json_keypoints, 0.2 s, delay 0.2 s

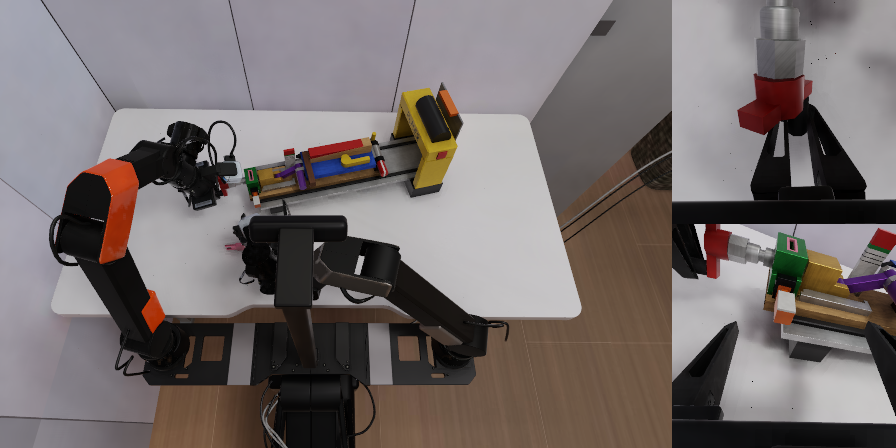R 278 109 75, 97 19 -14, 22 -94 26, 96. L 332 230 59, 27 -18 -95, -94 -24 -23, 14. Camera -178 -37 896, 46 -2 -89, -1 -100 2
{"right": {"points": [160.9, 86.0, 91.6, 264.7, 163.4, 59.6, 290.4, 54.1, 90.2]}, "left": {"points": [299.5, 251.4, 172.5, 316.5, 226.1, 55.3, 348.1, 234.2, 62.9]}}

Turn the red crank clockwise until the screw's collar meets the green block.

{"right": {"points": [160.9, 86.1, 91.8, 264.7, 163.6, 59.7, 290.4, 53.9, 90.4]}, "left": {"points": [302.8, 254.9, 171.9, 322.6, 229.1, 55.5, 349.8, 236.2, 62.1]}}
